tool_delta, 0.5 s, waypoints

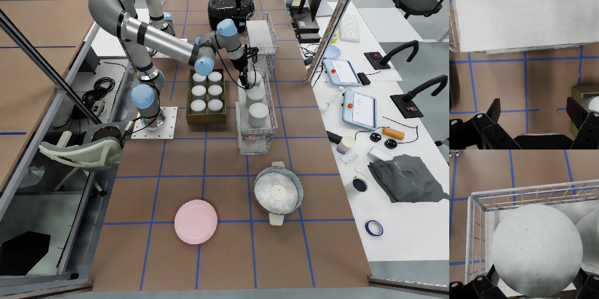R 121 763 850, 37 93 -3, -7 0 -100, 87. L 80 656 1368, 4 100 0, -2 0 -100, 87. Camera 1008, -1 87 49, 100 1 0

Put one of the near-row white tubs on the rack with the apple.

R496501438500500500501 L500500500
